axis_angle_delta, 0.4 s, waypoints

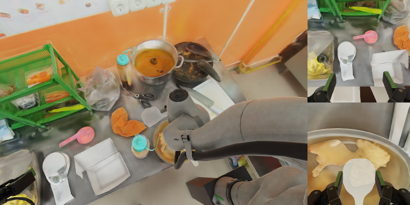R 338 -183 52, -23 -2 -97, 9 -100 0, 67. L 352 367 385, 48 0 -88, 2 -100 2, 90. Camera 215 3 878, 38 -16 -91, -38 -92 0

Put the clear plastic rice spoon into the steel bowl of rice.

right position: -0.1 0.0 0.1; rotation: 0.21 -0.98 -0.01 0.3; gripper: 8.2
